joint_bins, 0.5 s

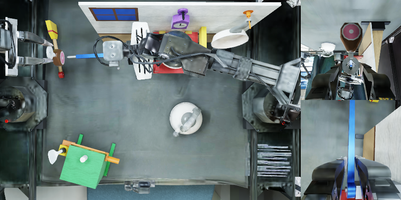R joints -19 17 -8 3 51 -25, 158 53 187, 12 47 -87, 98 7 18, 13. L joints 89 -36 56 -59 77 105, 154 288 214, 1 -84 -54, 100 1 0, 38. Camera 1 2 868, 2 -2 -100, 1 -100 2

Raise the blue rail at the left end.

122 111 164 159 75 103 0 128 128 128 128 128 128 86
